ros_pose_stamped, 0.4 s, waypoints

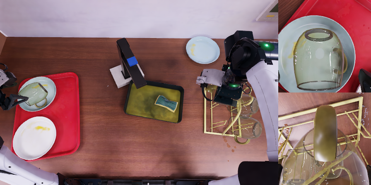R 358 -314 199, 4 -30 -95, 93 -33 14, 91. L 371 516 122, 37 -37 -85, -70 -72 1, 95. Camera 149 -1 707, 36 1 -93, 2 -100 0
right_pose: {position: {x: 0.3575, y: -0.3140, z: 0.1992}, orientation: {x: 0.813, y: 0.563, z: -0.069, w: 0.134}}
right_gripper: {position: 0.0914}
left_pose: {position: {x: 0.3709, y: 0.5156, z: 0.1218}, orientation: {x: 0.893, y: -0.359, z: 0.249, w: 0.108}}
left_gripper: {position: 0.0949}

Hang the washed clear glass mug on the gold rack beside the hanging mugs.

right_pose: {position: {x: 0.3546, y: -0.3282, z: 0.1396}, orientation: {x: 0.795, y: 0.598, z: -0.057, w: 0.082}}
right_gripper: {position: 0.0503}
left_pose: {position: {x: 0.3707, y: 0.5157, z: 0.1226}, orientation: {x: 0.893, y: -0.358, z: 0.249, w: 0.107}}
left_gripper: {position: 0.0956}
